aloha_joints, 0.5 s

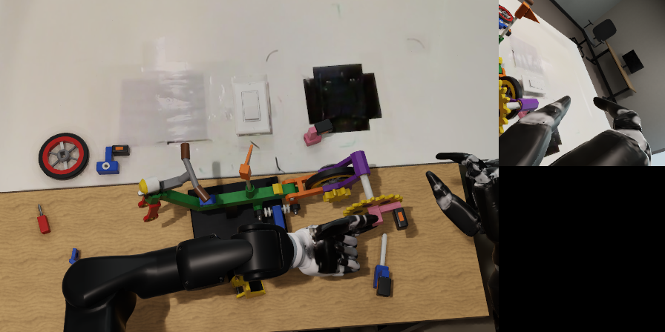R joints -12 -37 -13 -33 -19 9 6, 408 -271 325, 72 68 -15, 50 -35 79, 23, tips 15 89 169, 14 129 188, 6 91 124, -8 97 116, -31 110 118. L joints -68 10 -68 1 -150 6 51, 380 -211 175, 21 -95 21, -2 -22 -97, 19, tips -11 99 162, -12 143 169, -3 110 116, 11 112 111, 35 114 109. Camera 139 15 1118, 35 -4 -94, -12 -99 0
[-1.193, 0.178, -1.181, 0.018, -2.621, 0.098, 0.882, 0.20, -0.011, 0.099, 0.162, -0.012, 0.143, 0.169, -0.003, 0.110, 0.116, 0.011, 0.112, 0.111, 0.035, 0.114, 0.109, -0.211, -0.653, -0.231, -0.576, -0.326, 0.166, 0.111, 0.24, 0.015, 0.089, 0.169, 0.014, 0.129, 0.188, 0.006, 0.091, 0.124, -0.008, 0.097, 0.116, -0.031, 0.110, 0.118]

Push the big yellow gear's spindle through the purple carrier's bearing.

[-1.225, 0.179, -1.169, 0.155, -2.640, 0.188, 0.841, 0.00, -0.012, 0.098, 0.162, -0.012, 0.144, 0.169, -0.003, 0.110, 0.116, 0.011, 0.112, 0.111, 0.035, 0.114, 0.109, -0.211, -0.653, -0.231, -0.576, -0.326, 0.166, 0.111, 0.30, 0.015, 0.089, 0.168, 0.014, 0.129, 0.188, 0.006, 0.091, 0.124, -0.008, 0.097, 0.116, -0.031, 0.110, 0.118]
